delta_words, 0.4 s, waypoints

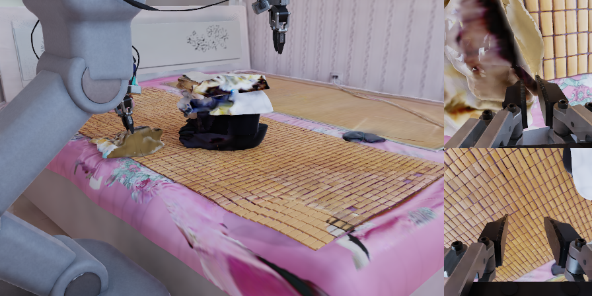R 165 129 1298, 4 99 12, -16 -11 98, 39. L -308 412 1419, 26 96 -12, 62 -25 -74, 11. Camera 497, 0 32 95, 100 0 0

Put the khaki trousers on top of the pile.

R open 1 L left 6 up 108 away 99 tipaway 7 cw 3 tipleft 8 close 11
